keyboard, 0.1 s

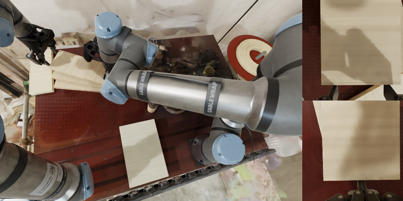R -119 611 343, -11 99 3, 27 0 96, 0. L -410 619 421, 12 99 -3, -26 0 -97, 72. Camera 748, 11 93 34, 99 -12 0

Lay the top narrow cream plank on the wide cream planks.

R> d1 s1 x1 L> d1 s1 x1
